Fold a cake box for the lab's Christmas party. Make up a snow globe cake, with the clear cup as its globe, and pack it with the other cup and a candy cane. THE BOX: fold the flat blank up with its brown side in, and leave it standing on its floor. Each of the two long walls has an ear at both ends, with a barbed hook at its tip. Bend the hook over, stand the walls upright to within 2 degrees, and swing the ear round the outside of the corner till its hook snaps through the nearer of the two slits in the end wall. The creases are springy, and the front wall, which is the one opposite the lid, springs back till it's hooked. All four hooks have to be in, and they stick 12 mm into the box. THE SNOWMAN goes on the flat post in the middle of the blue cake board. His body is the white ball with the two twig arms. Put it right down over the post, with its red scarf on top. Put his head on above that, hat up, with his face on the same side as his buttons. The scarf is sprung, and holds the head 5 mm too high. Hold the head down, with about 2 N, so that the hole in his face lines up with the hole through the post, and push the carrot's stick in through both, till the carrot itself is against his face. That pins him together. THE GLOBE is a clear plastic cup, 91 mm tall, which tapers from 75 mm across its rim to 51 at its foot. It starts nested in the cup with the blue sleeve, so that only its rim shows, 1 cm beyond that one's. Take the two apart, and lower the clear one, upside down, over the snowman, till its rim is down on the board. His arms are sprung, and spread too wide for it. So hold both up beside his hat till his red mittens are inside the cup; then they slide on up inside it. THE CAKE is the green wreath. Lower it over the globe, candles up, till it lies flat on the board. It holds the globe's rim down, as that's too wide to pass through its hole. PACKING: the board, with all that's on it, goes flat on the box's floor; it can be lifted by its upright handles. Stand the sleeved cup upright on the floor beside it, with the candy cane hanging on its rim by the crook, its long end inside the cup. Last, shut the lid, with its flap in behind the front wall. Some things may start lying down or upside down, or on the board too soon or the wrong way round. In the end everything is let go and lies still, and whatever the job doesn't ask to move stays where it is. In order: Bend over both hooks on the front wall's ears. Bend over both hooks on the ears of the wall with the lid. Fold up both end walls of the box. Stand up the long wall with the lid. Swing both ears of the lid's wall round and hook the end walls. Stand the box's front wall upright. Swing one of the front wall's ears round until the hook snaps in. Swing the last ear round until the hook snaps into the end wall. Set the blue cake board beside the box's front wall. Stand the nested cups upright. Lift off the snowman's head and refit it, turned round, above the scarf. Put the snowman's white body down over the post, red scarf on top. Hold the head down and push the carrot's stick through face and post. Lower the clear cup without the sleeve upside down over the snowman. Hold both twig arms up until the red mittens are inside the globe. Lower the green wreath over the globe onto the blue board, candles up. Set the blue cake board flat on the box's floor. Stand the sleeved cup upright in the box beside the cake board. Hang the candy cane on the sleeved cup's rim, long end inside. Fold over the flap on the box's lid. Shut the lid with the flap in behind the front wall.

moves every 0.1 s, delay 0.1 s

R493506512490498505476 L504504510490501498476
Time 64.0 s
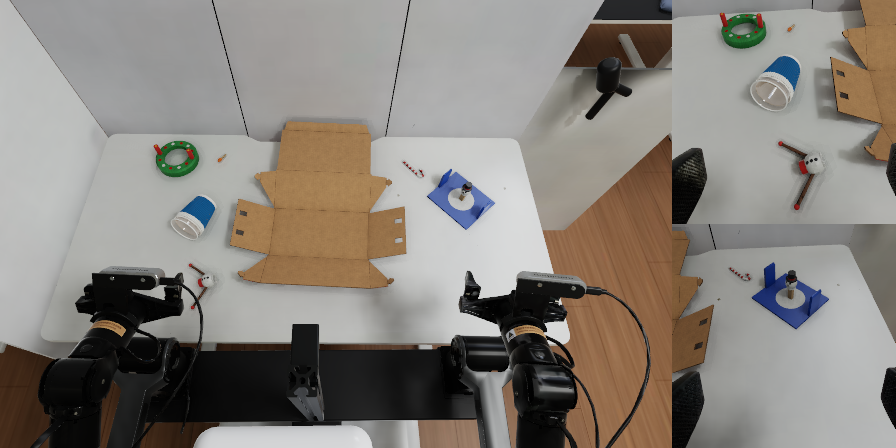C561 R578665316509552585600498491100 L422667317501556583600502497100

R486512525479495509476 L508509520480502496476
R479518533472494511463 L513514529472502495463
R473520537471495511475 L516514533472501496474
R470524536471497509463 L519520535472500498463
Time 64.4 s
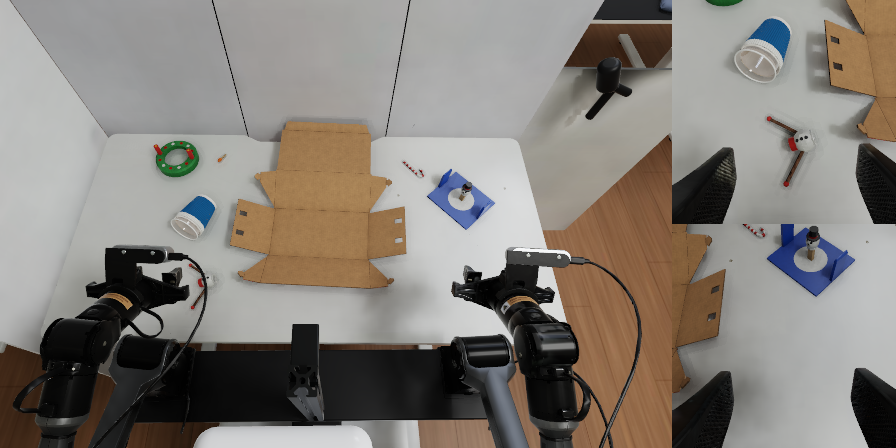C561 R573671324499575566600505496054 L425672323505577563600497496054

R466528535471498507475 L521525535472500499474
R465535530471500502466 L523533533473499502466
R465540527472500499478 L525538531473499503477
R463547521472500496483 L527547526473499505483
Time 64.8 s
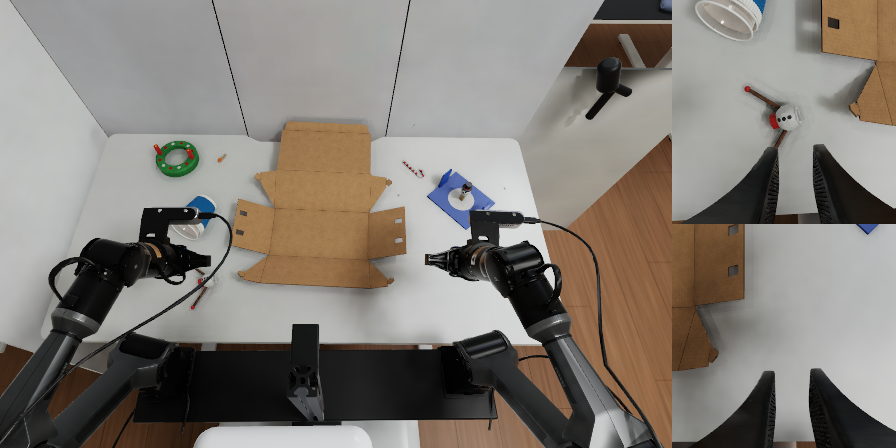C561 R561683332493594533600509496006 L432683332504594532600497497006

R462552516472500494495 L527552522473499507494
R462559507473501491500 L526560515474499510500
R462564499473502489500 L525567509474499512500
R473561497482502491500 L518562506483500509500
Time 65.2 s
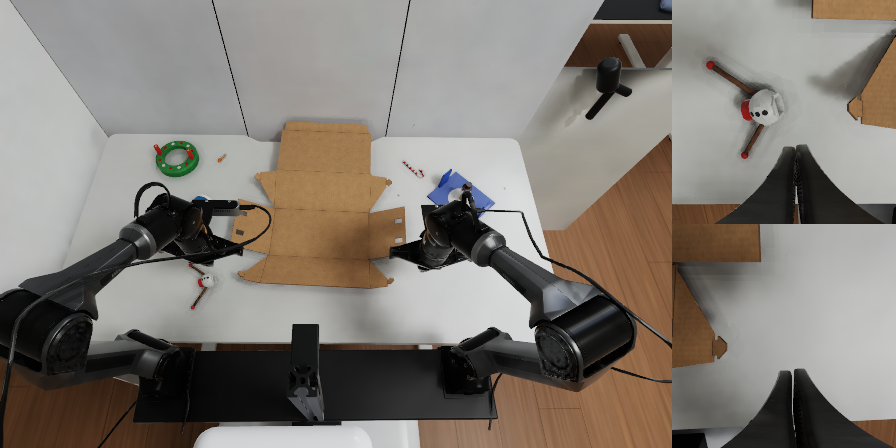C561 R550703334505600498600495496000 L440703337493600498600507497000

R483555498490502494500 L512556504490500506500
R491534501497501498500 L506534504497500502500
R497518501 L504517502
R500507501 L501506500
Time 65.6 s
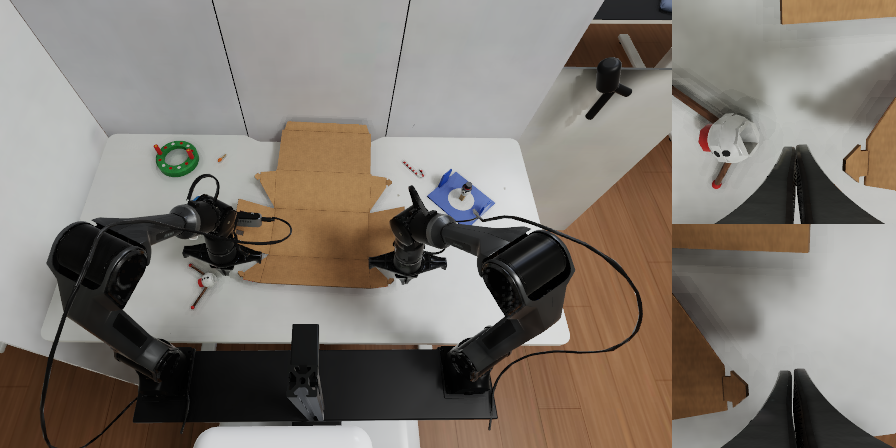C561 R545716334509599490599491495000 L443716339489599491599510497000

R501504499 L500503499
R501503499 L500503498
R501503499 L500503498
R502503499 L500503498
R501503499 L500503498
R501503499 L500503498
R501503499 L500503498
R501503499 L500502498
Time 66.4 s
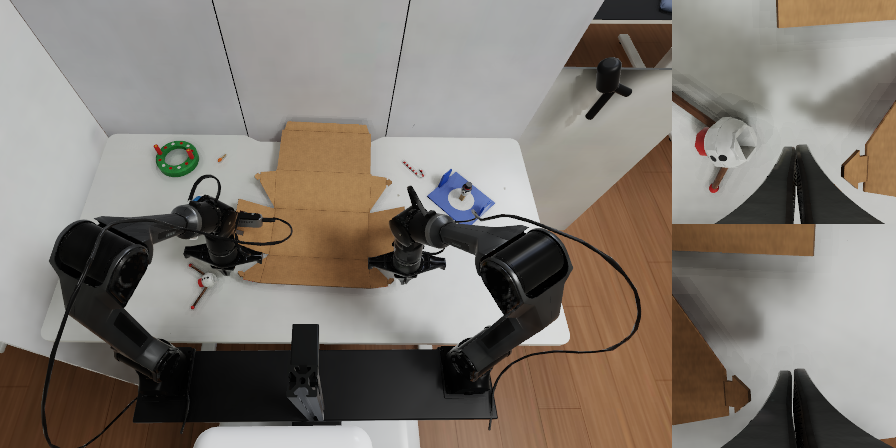C561 R545716334509599490599491495000 L443716338489599490599511497000

R501503499
R501503499
R501502499
hold
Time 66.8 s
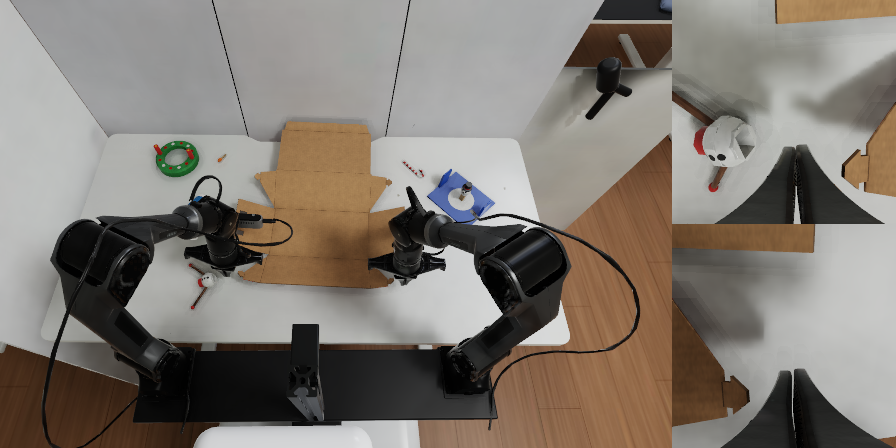C561 R545717334509599489599490495000 L443717338489599490599511496000

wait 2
R495504501 L506504501
R489508501501499500500 L512507501
R484505501 L516504501
R482500503 L518499502
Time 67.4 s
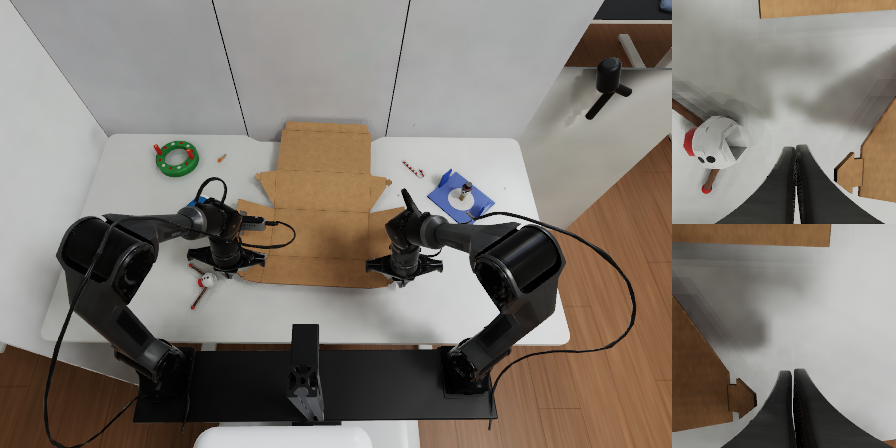C561 R543719333510599489599490496000 L445719337488599489599512496000

R483494504 L518494504
R484491505 L516491503
R485491503 L516491502
R485493501 L515493501
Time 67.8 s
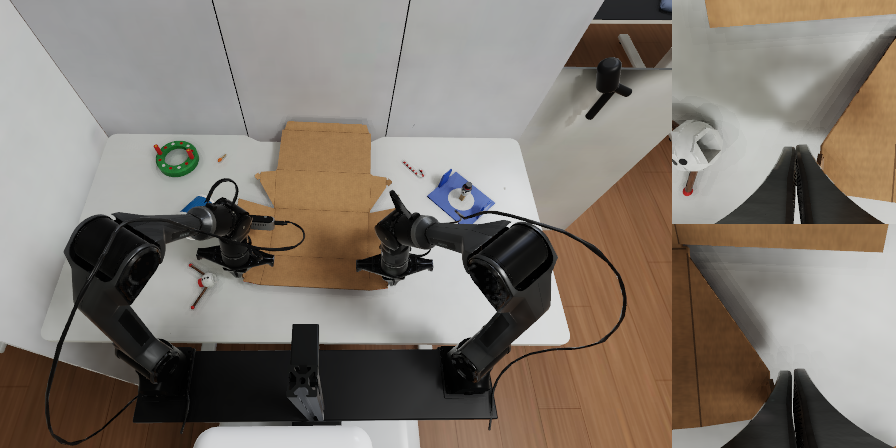C561 R538717334509599491599490496000 L450717338488599491599512495000

R490495500 L511495500
R494496500 L507497500
R497497500 L504497500
R497497500 L504497501
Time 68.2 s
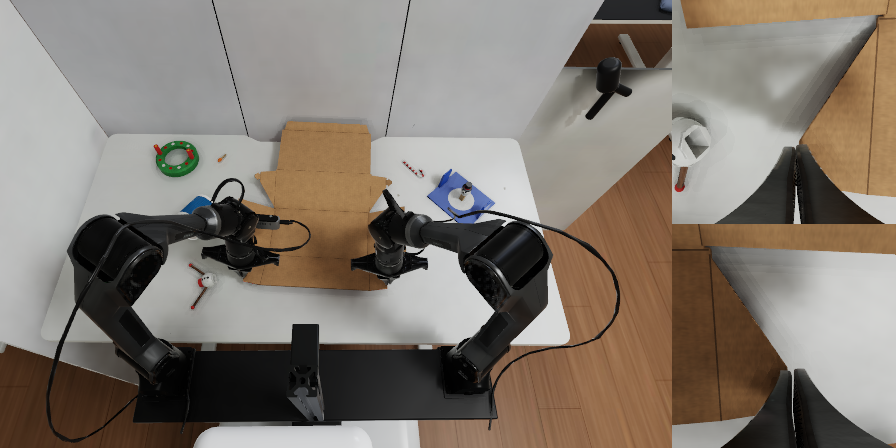C561 R536717334510599491599490496000 L452717338488599491599512495000

R510493499 L490493501
R524489499 L477489502
R525478512501500500500 L478478515502500499500
R520469525503499500500 L484468527504501499500
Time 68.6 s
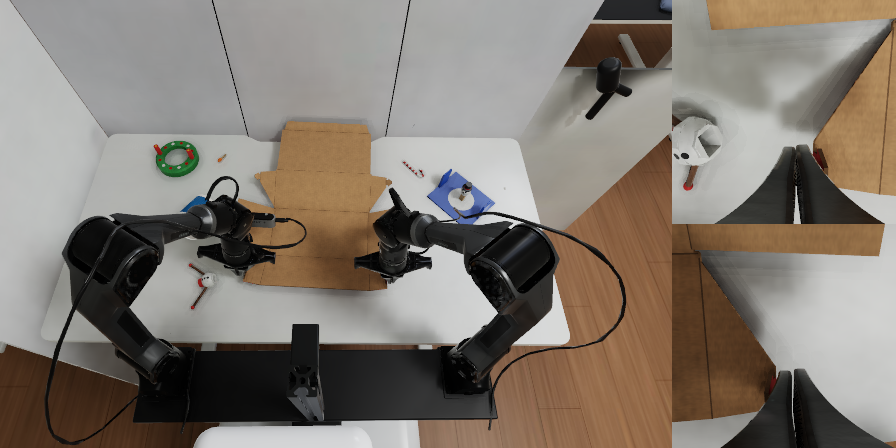C561 R540715335509599491599491494000 L447715339488599491599512497000

R514474551507498499500 L494473553508502499500
R511481573511498499500 L498480574511502499500
R511489585512498499500 L499488586513502499500
R512493588512498499500 L498492587513502500500
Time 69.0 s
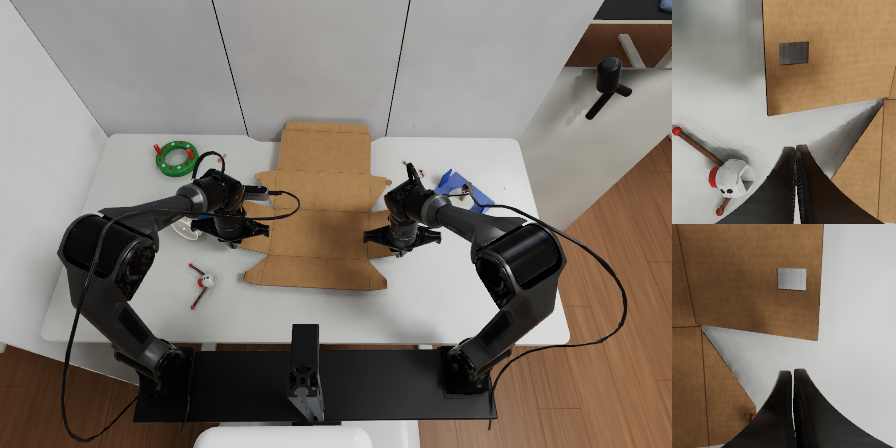C561 R543709355509600501599491494000 L447709359490599501599510497000

R512493589513497499500 L499493588513503500500
R511492590514497499500 L499492589513503500500
R510497584513497499500 L499497583512503500500
R509502578511497499500 L498502576510502500500
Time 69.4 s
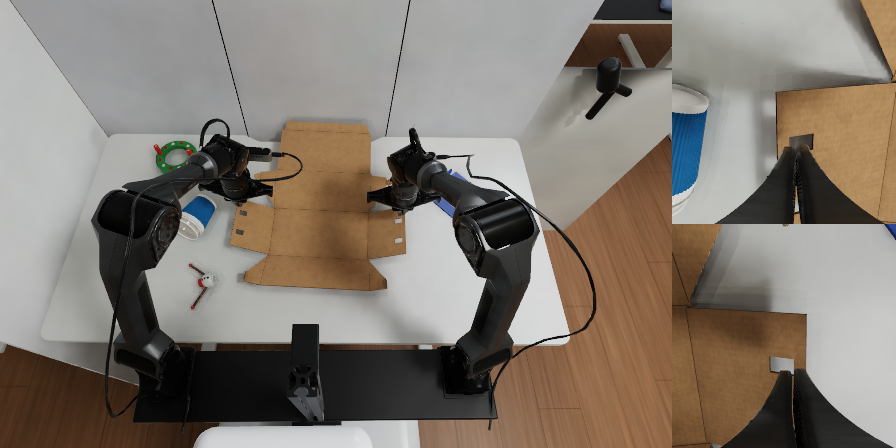C561 R546709383510599513599491494000 L447709388490598515599511497000

R507514563507498499500 L498514560506501500500
R505523551505498500500 L498524548503501500500
R504517531503499500500 L498518528
R503507517 L498507514
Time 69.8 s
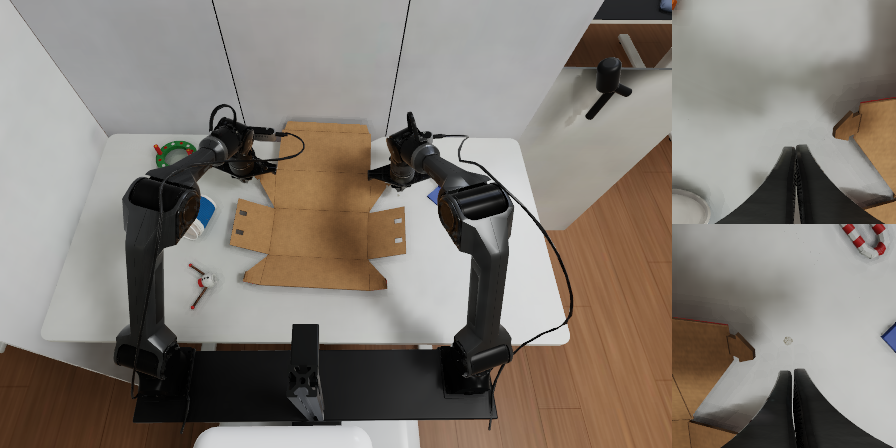C561 R547717399510598517599490495000 L447717404490598518599511497000

R502497510 L498496507
R502493508503499500500 L498492506
R502493508 L498492505
R502493507 L498493505
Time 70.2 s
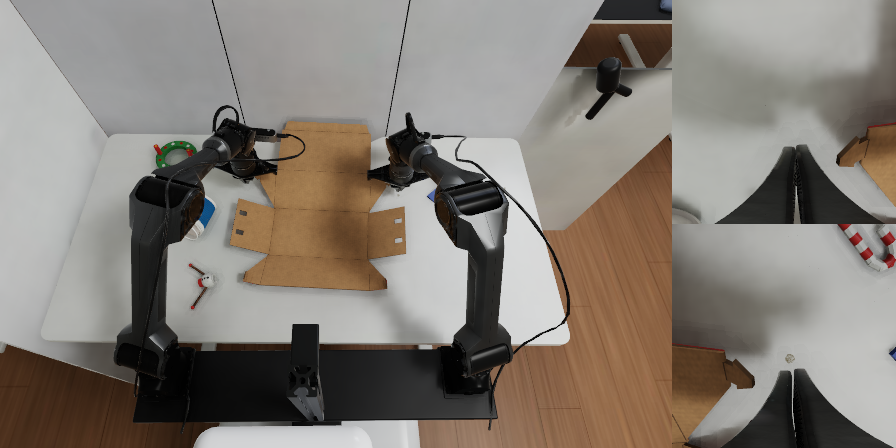C561 R548718399511598518599490495000 L447718404490598518599511496000

R502493507 L498493505
R502494507 L498493505
R502494506 L498493505
R502493507 L498493505
R502494507 L498494503
R502494506 L498496501
R501493506 L499497500
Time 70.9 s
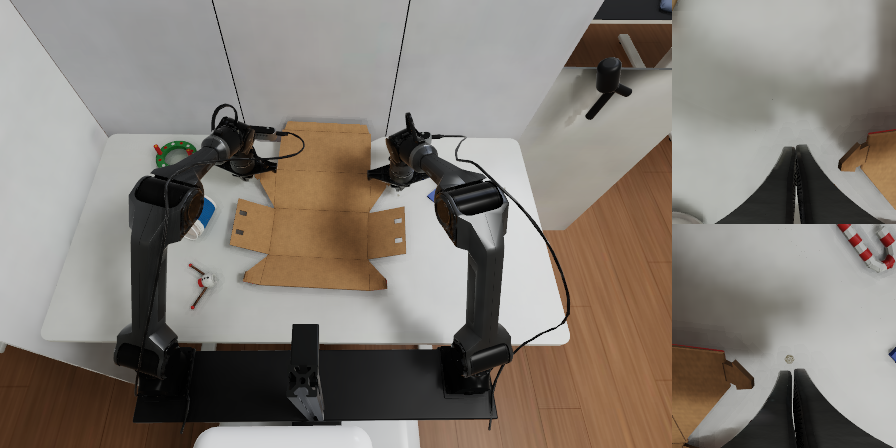C561 R548717400511598518599490495000 L446717405490598519599511496000

R501494506 L499497500
R502494506 L500497500
R502494506 L499497500
R502494506 L499497500
R501494506 L500497500
R501494506 L500497500
R502494506 L500497500
R502494506 L500497500
R501494506 L500497500
R501495505 L500497500
R501495504 L500497501
R501495504 L500497501
R501495504 L500497501
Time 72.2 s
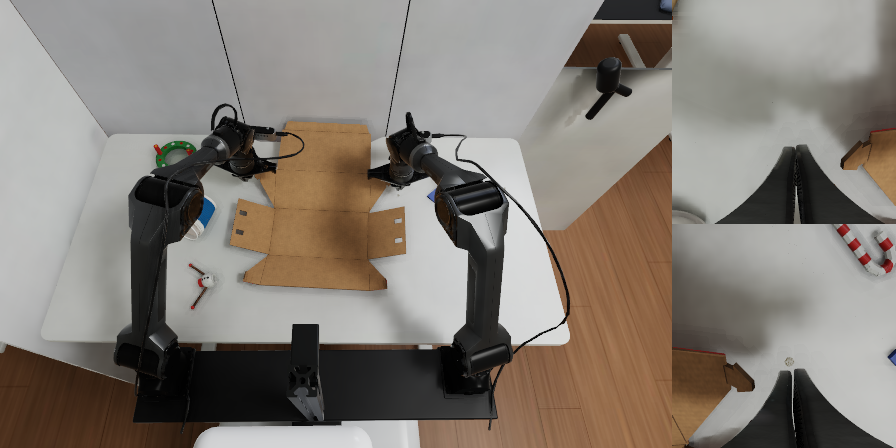C561 R548717400511598519599490495000 L446717405490598519599511496000

R502495504 L500498501
R501495504 L500498501
R501495504 L500498501
R501495504 L501498501
R501495504 L501498501
R501495504 L500498500
R501496504 L501498500
R501496503
R501497502
R501497502
R501497502
R501497502
R500498501
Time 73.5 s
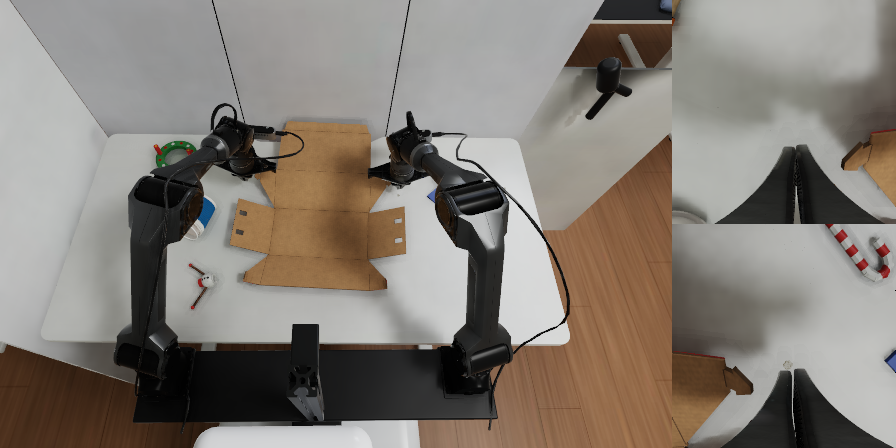C561 R548717401511598519599490496000 L446717405490598519599511496000

R500498501
R500498501
R500498501
R500498501
R495503502 L506504501
R490509502 L512507502501500500500
R485508502 L517506502
R481507501 L520506500
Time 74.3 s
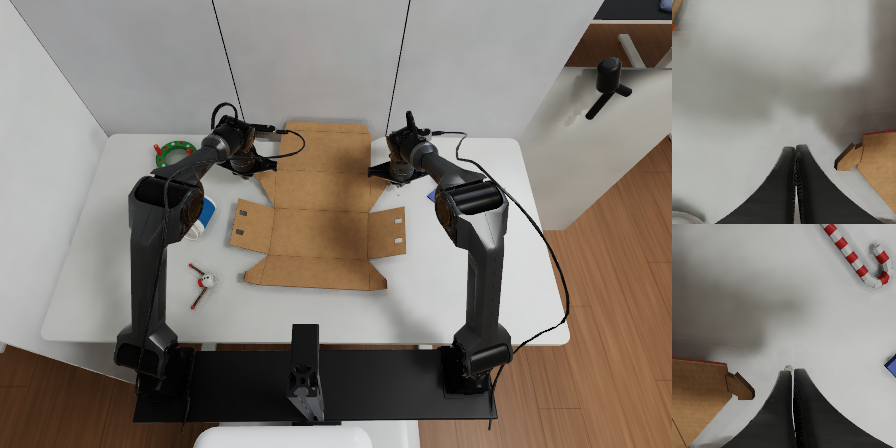C561 R547717402510597520599490496000 L449716406490597521599511496000

R479502499 L519504500
R481499498 L515501499
R482499496 L515501498
R483500495497502500500 L515502498
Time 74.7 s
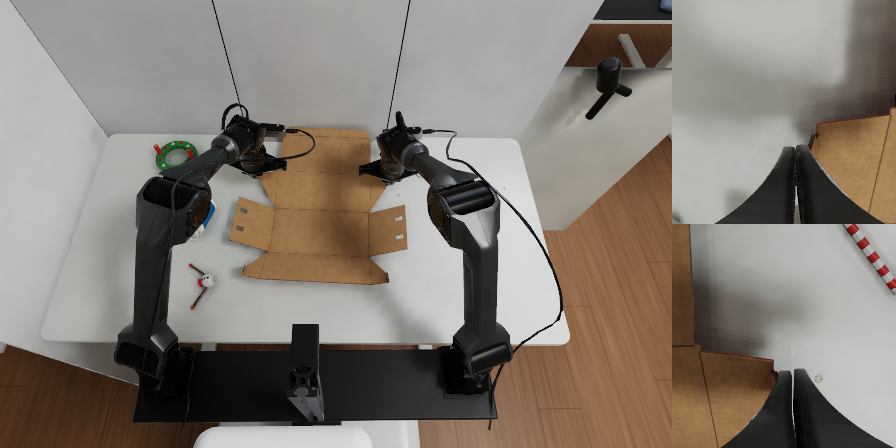C561 R541716404509597523600491496000 L454715406491597522599510496000

R489502494497502499500 L511504498
R494504494497502499500 L505506499
R497505493497502499500 L500506499
R498506493497501499500 L499507500
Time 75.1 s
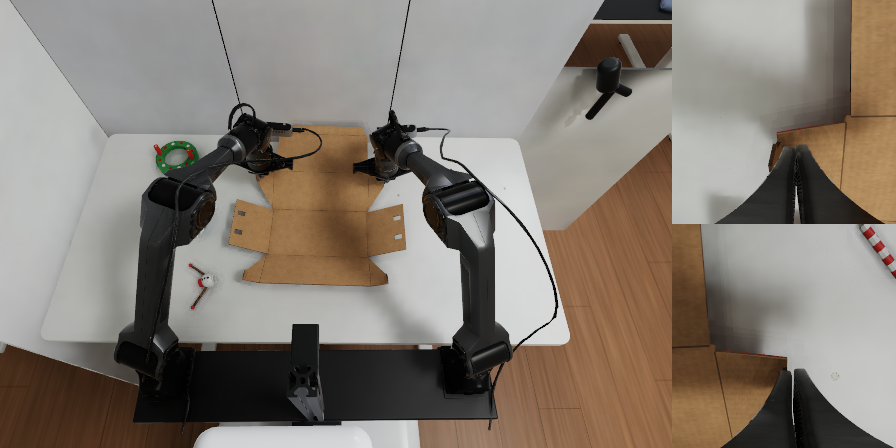C561 R538715404509597523600491496000 L457714406491597522599510496000

R511503493497501499500 L484503500
R525500492497501499500 L469498501
R527488486497500502514 L467489489498500497514
R526475482498500506507 L472478479499500493508
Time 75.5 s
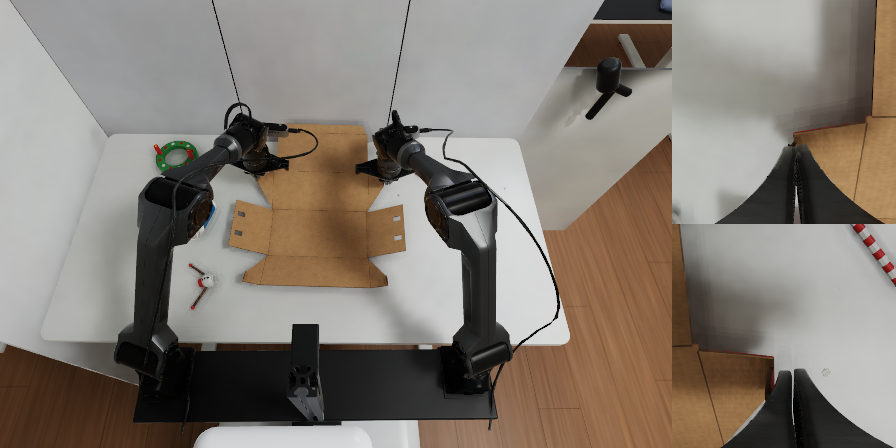C561 R543714402510597521599490495004 L450713405490598520599511496003

R514479470499500515509 L484482460499501486516
R506490459499499523500 L491491447498501482511
R501501453499499527512 L494499434497501479523
R499505452499499528509 L493502428497500477517
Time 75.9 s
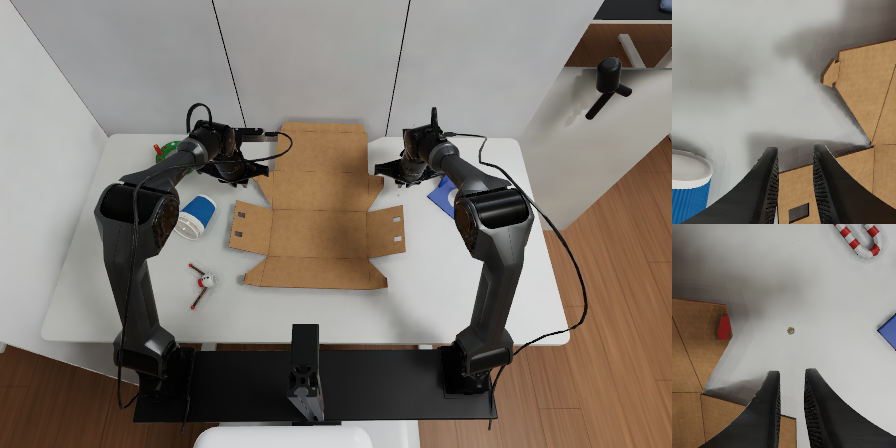C561 R549708391491598520599510496016 L445708388507598516600493496026

R498503455499500527512 L495512444498500481514
R498501458500500526509 L498521462500500485507
R498501458500500526513 L499518483501500492500
R498501456500499527509 L499511494501500497500
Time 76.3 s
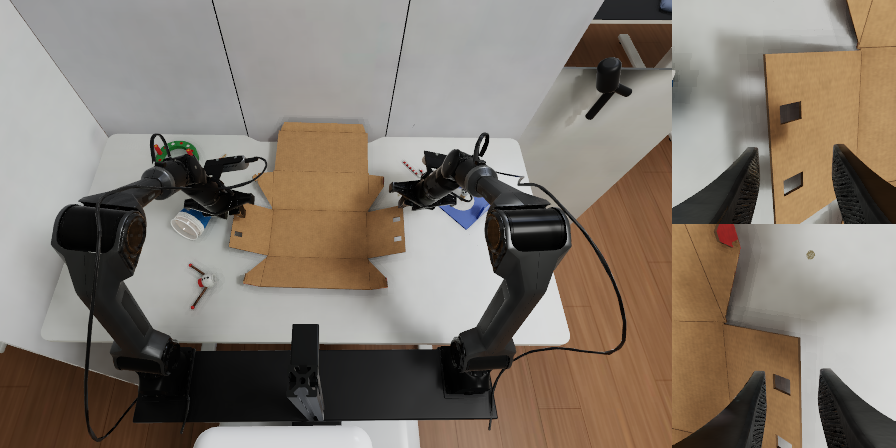C561 R549708377463591519592539495032 L445712371526596513597475496039

R496511464500499522508 L499503501
R494519473500499518500 L499502501
R492516483499499511500 L499502501
R493510489498499507500 L499502501
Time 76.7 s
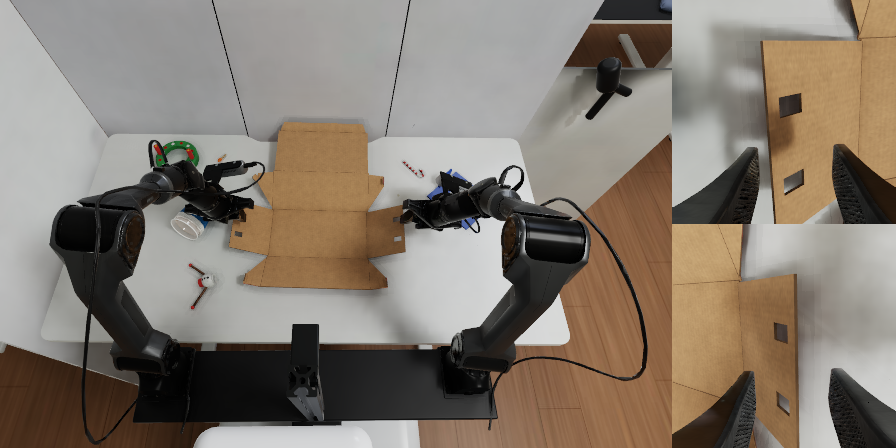C561 R550712369446582522583556497040 L445712371526595514596474495039

R495505493498500504500 L499502501
R495503494498500503500 L499502501
R495504493497500503500 L499502501
R495504493497500503500 L499502501
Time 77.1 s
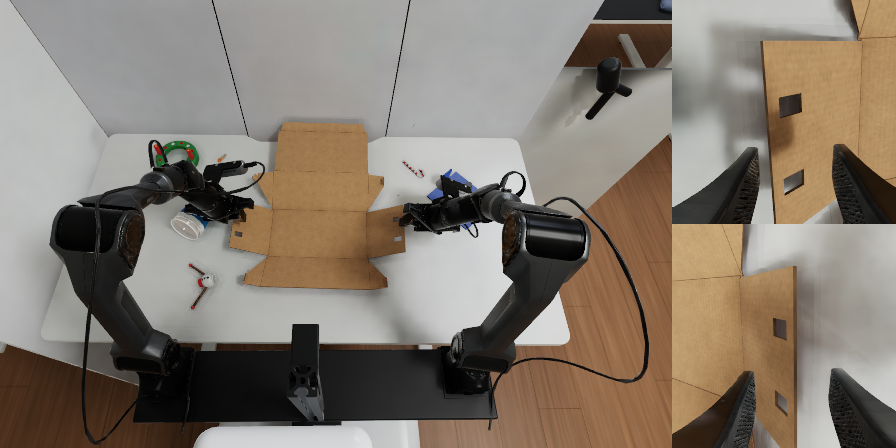C561 R550712369445581522583556498040 L445712371526595514596474495039

R495504493497500503500 L499502501
R495504493497500503500 L499502500
R495504493496500503500 L499502500
R495504493496500503500 L500502499
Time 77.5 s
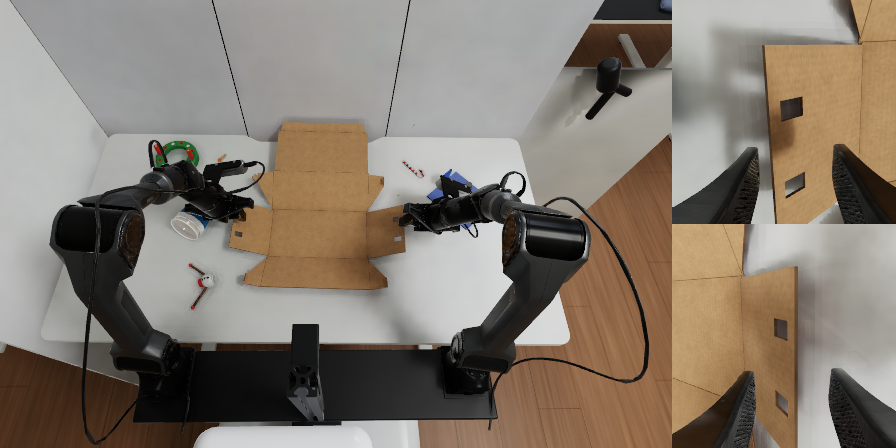C561 R550712369445581522582557498040 L444712372526595515597474495039

R495504493496501503500 L500502499
R495503493497501503500 L500502499
R496503493497500503500 L500502499
R491509496497500503500 L501496519501499506477
R486515498497499503500 L502489539502498512477
R482520500497499502500 L503487557503498518476
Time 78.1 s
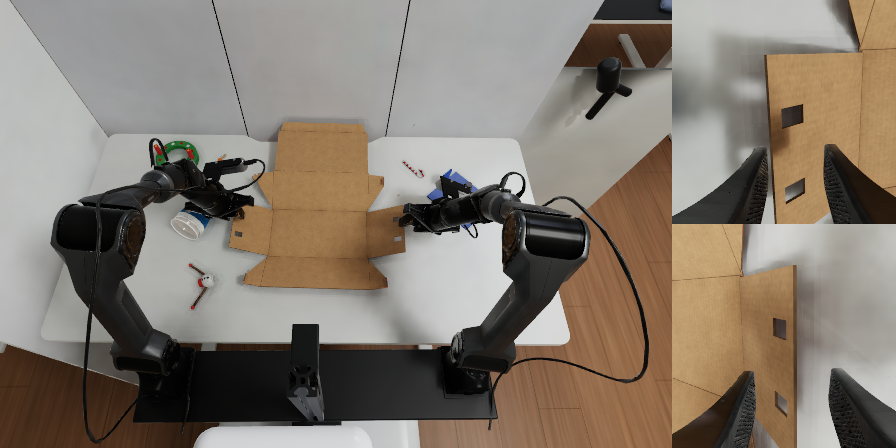C561 R549713369444580522582557497040 L445710378522596518598478497019

R481522502498498502500 L502490563502498521487
R486515502498499501489 L501499562501498522491
R491508501499500501489 L500506560501497523500
R494503500499500501482 L499522540500498517500
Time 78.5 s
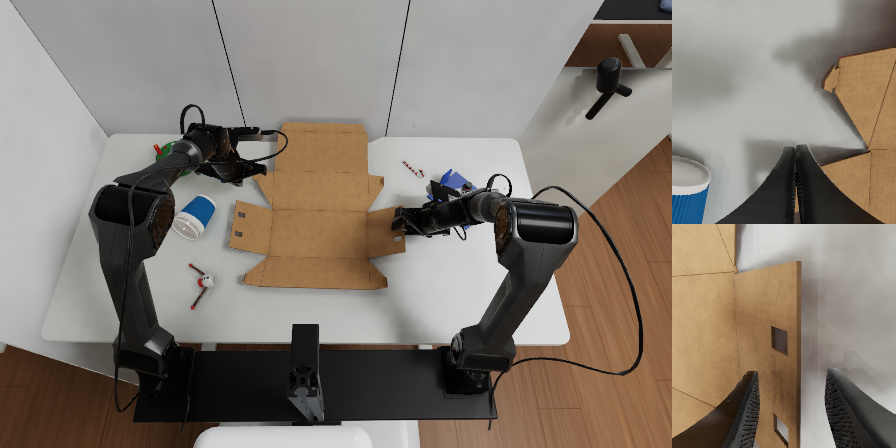C561 R545718369444581520582557498030 L446708400500598522600501497000

R495502499499500502488 L498535520499498511500
R495502498498500502494 L497530505498499505500
R496502498 L498517502
R496502498 L500505503
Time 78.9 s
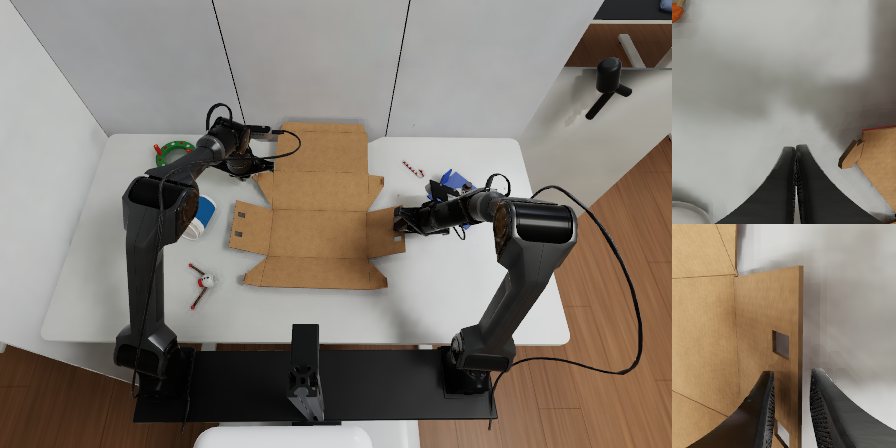C561 R545718370444581520582557498019 L445716404491598520600509499000

R495502497 L500502502
R495503497 L500502502
R495503497 L500502502
R495502497 L500502502
R496502497 L500502502
R495502497 L500502502
R495502497 L500502502
R495502497 L500502502
R496502497 L500501502
R496502497
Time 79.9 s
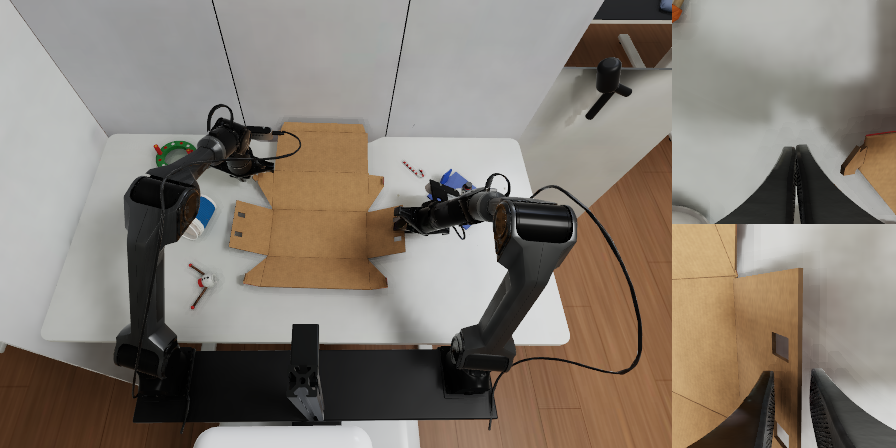C561 R545719370444581520582557498019 L445717405491598520600510499000

R496501497
R496502497
R496502497
R496501497 L503503499500500496500
R496501497 L505505499500500491500
R496501497 L506507499499501488500
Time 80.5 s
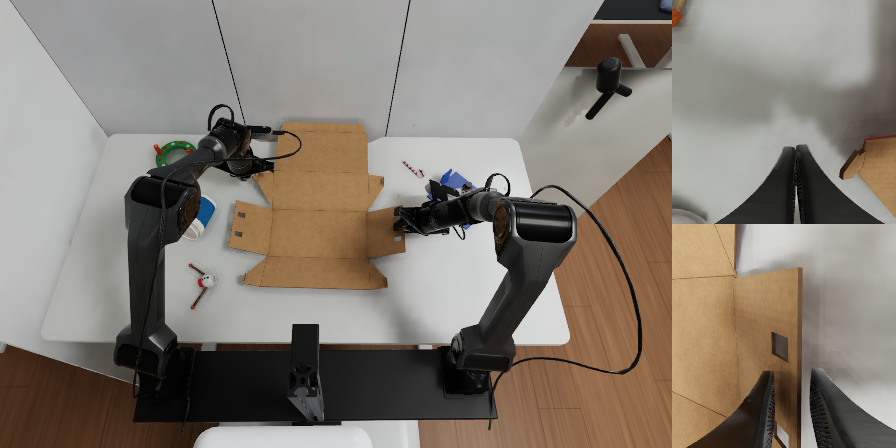C561 R545719370444581520582557498019 L446717405493597521600507499000

R496501497 L506508497499501486500
R496502497 L503505497499500490500
R496501497 L501503497499500494500
R496501498 L503500498
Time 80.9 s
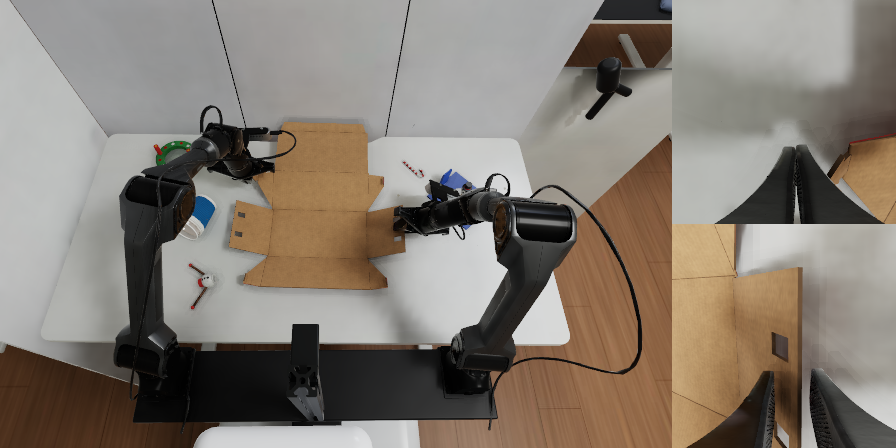C561 R545719370444581520582557498019 L448720405504598520600496498000

R497501498 L505498498
R497501498 L507496498
R497501498 L509494498
R497500498 L511492498
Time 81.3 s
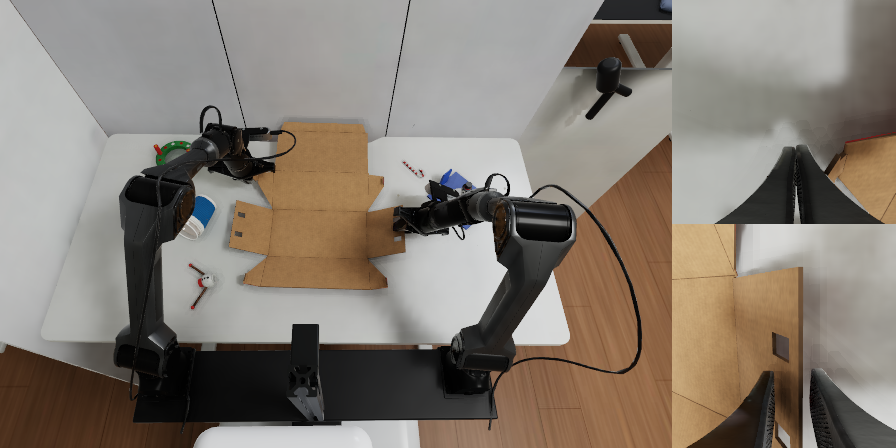C561 R545719370444580520582557497019 L449719405505598520600496498000

R497501497 L511491498500500501500
R497500498 L510492497499500504500
R497500498 L510493497500500507500
R497500498 L508496497500499509500
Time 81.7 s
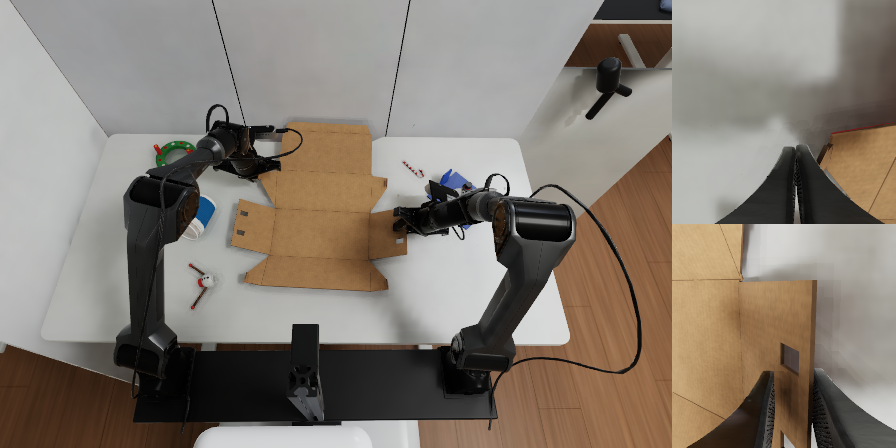C561 R545719370444581520582558497019 L453717405502598521600498498000

R497500498 L507499497499499509500
R497500498 L505501497498499507500
R498500498 L504502496498499506500
R498500498 L502502496499500503500
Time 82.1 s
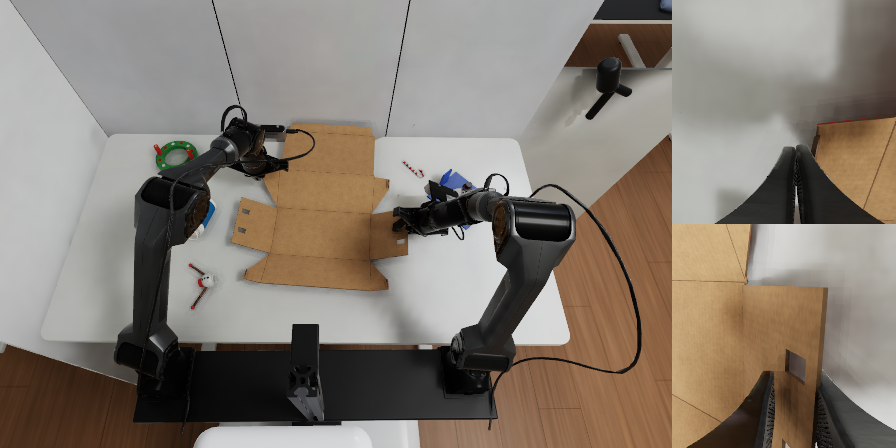C561 R545719370444580519582558497019 L455716405494597521600507498000

R499500498 L500501497
L499501497
L499501497
L499501497
L499501497
L499501497
L499501497
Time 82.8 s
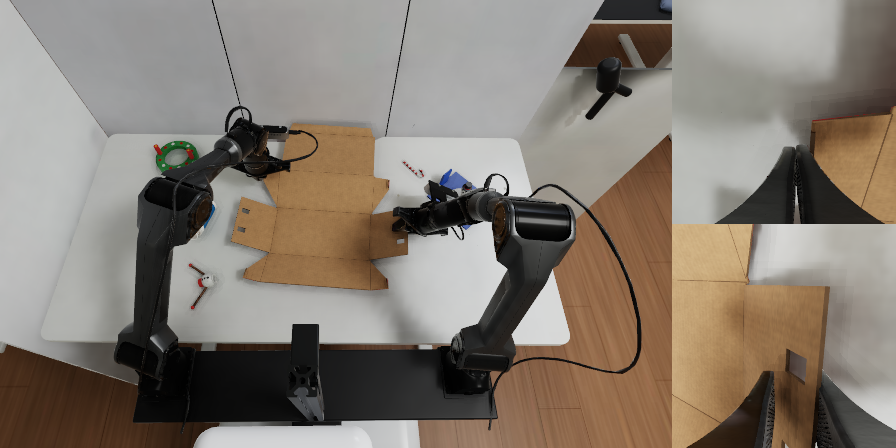C561 R545719369443580519581558497019 L456717405493597522600508498000

L499501497
L499501497
L499501498
hold
